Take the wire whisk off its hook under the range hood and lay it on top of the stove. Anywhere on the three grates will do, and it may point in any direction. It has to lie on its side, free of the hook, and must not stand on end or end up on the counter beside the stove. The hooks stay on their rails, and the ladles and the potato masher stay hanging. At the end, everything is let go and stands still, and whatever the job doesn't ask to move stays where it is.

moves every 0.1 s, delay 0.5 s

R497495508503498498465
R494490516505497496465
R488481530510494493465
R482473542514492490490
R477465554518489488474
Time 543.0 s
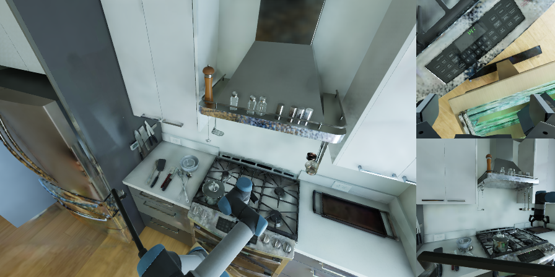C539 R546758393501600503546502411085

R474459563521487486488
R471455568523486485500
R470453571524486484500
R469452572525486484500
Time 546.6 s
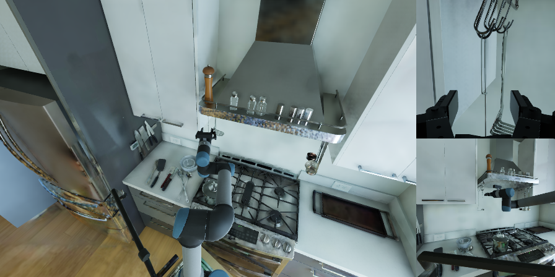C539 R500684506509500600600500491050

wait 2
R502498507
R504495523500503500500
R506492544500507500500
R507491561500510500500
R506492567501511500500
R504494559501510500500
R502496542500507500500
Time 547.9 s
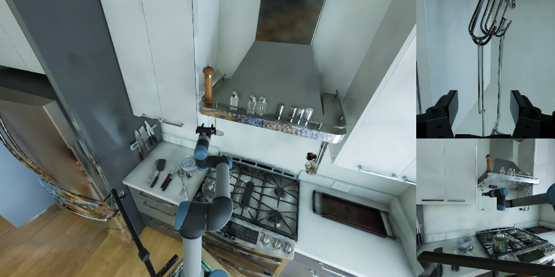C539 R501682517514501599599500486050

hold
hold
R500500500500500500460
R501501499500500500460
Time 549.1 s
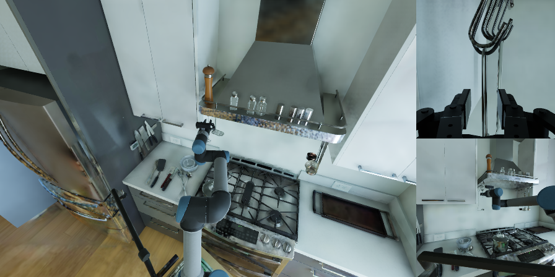C539 R502681527520500598598500480020

R503496504
R503495506
R504494507
R505494507
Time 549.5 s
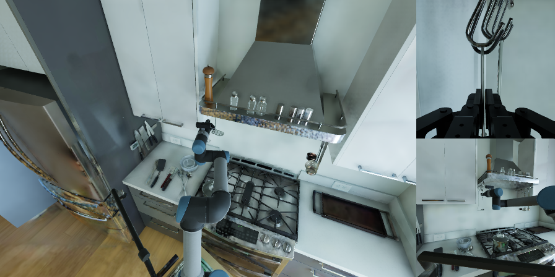C539 R502682527520500598598500480003

R506492505
R507490503
R508489501
R509488499
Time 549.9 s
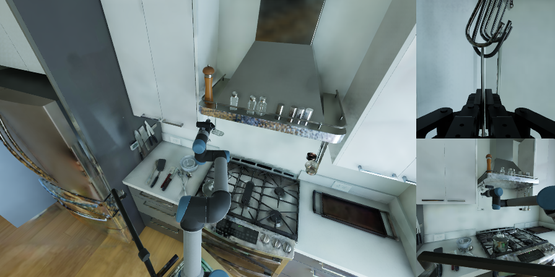C539 R503681528520500598598500480003

R511487497
R513486495
R514485494
R515485493
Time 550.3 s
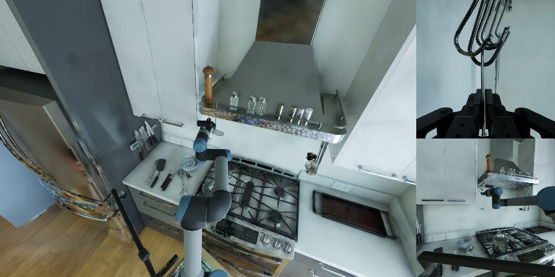C539 R504679529520500598598500480003

R512488495
R508491496
R505494497
R502496498
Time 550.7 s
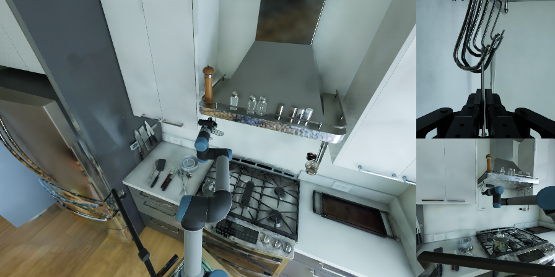C539 R506677528520501598598500480003

R501497499
R501498499
hold
hold
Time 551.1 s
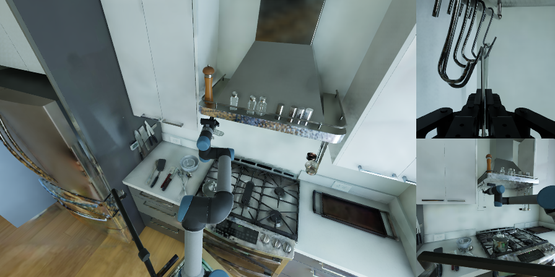C539 R509675527520501598598500480003

R504504502499501500497
R517519509495502500497
R538541518488505499497
R564569527479507498497
R591600533470509498497
R578587527474508499497
R597608524468509500497
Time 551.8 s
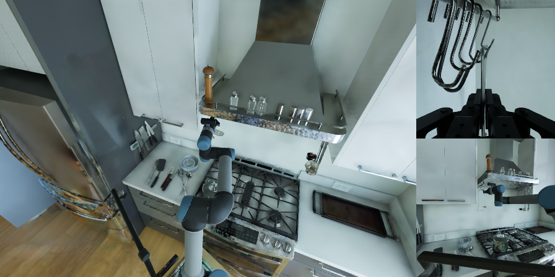C539 R510674527520501598598500480003

R574583516476507500497
R596608510469508502497
R575585506476506502497
R599613497468508504497
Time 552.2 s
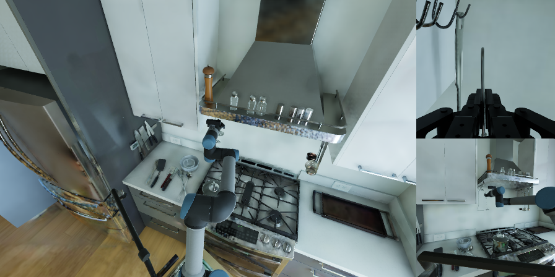C539 R523687532525514596597495475003

R577590495475506503497
R600618482467508506497
R577593483474506505497
R598619466466507509497
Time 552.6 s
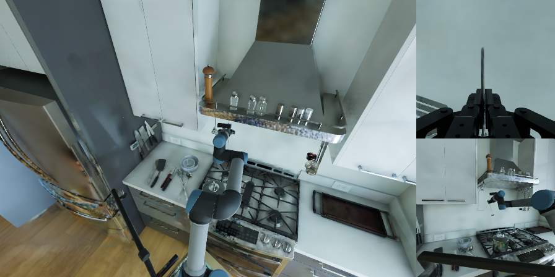C539 R541706536531533589595490471003

R575594471474506508497
R592617452467507512497
R569591461475505510497
R582610441469506514497
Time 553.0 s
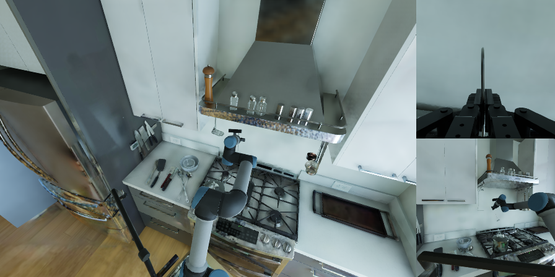C539 R565732535535556575594484468003

R561585452476505511497
R570601433471506515497
R552578447478504512497
R558590430474505516497
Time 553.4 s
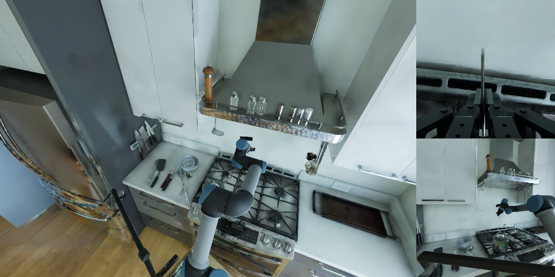C539 R585756527534575557593483467003

R558595417473506520497
R545578431478505517497
R542577424478505518497
R535570426479505518497
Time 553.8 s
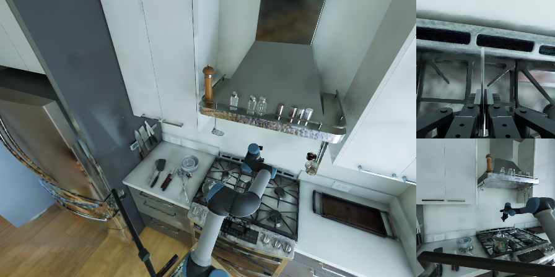C539 R602778514528588538593485466003

R529563430481504517497
R521551443485503515497
R513536461490502510497
R507523477494501506497
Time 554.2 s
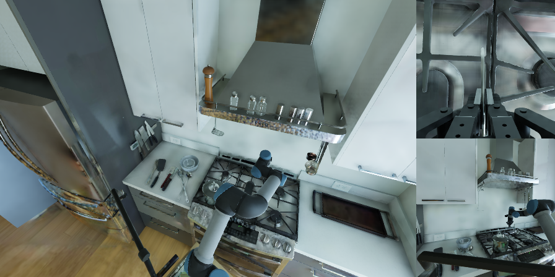C539 R616797497517597518593491465003

R503515488497501504497
R501510494
R500508497
R499507498
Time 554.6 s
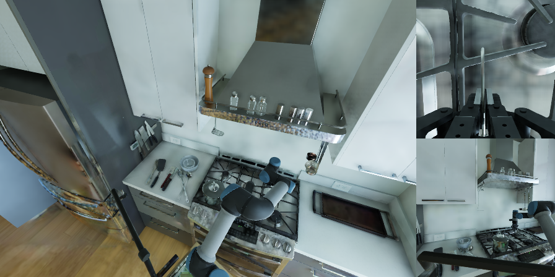C539 R623811481504600502593498462003

R499506499
R500504500
R500503500
hold
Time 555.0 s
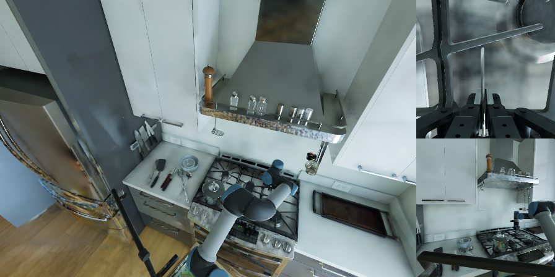C539 R625814477500600499592500461003

hold
hold
R500498501
R500498501
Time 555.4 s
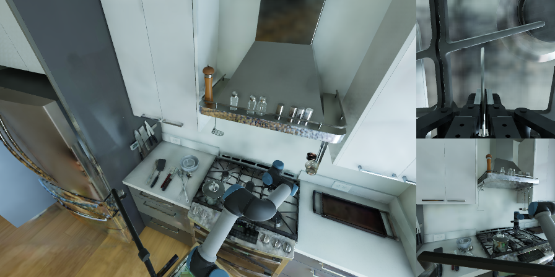C539 R625816476499600499592501461003

R500498501
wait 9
R500501500
R500504500
R500507500
R500510499
R499510499499500500532
R499510498499500500532
R499509498499500500532
R498508498499500501532
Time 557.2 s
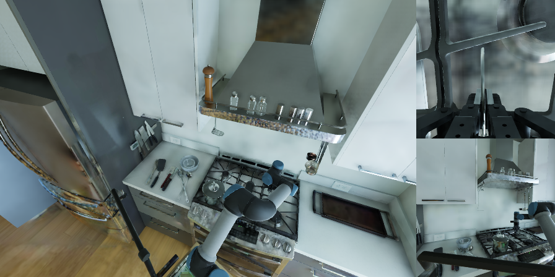C539 R625816477499600499592500461003

R498504498499500501525
R498500498499500501510
R497486496
R497472495
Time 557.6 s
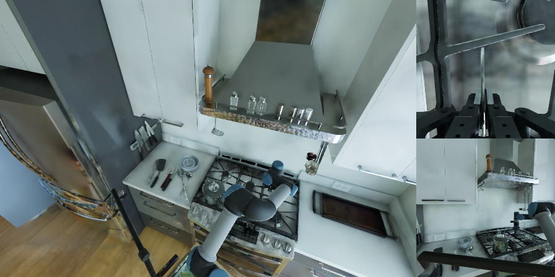C539 R625816477500600499592500461006

R496451492
R495435488
R493424482
R492418477
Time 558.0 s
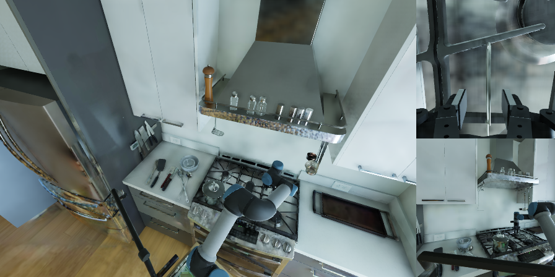C539 R625816477500600499592500461035

R492423475
R492430475
R494445480
R495459484
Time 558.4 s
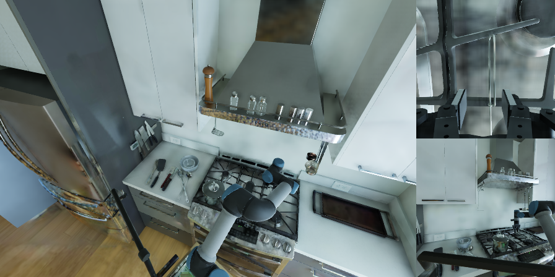C539 R624807475499600498592500461035

R498473489
R499483493
R500490496
R501494497
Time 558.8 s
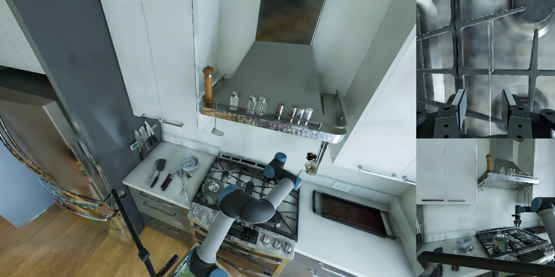C539 R621790470499600498592500461035

R501496498
R502497499
R502498499
hold
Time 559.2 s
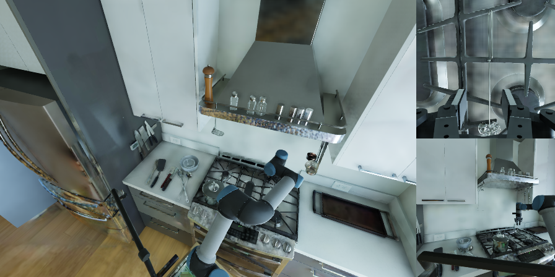C539 R620782467499600498592500461035

hold
hold
hold
hold
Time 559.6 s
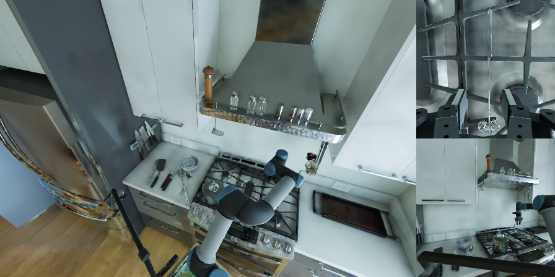C539 R620781467499600498592500461035

hold
hold
hold
hold
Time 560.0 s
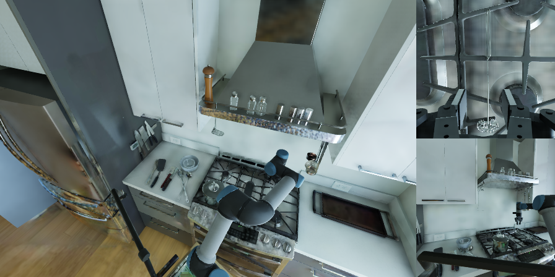C539 R621781467499600498592500461035

hold
hold
hold
hold
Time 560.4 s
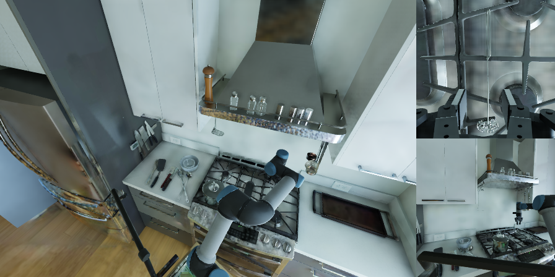C539 R621781467499600498592500461035

hold
hold
hold
hold
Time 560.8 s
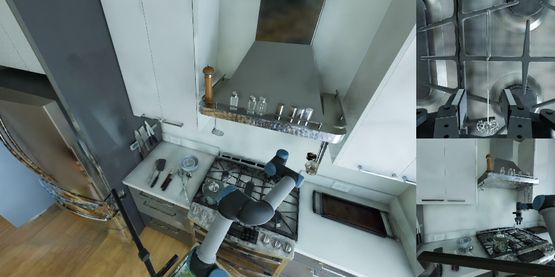C539 R621781467499600498592500461035

done
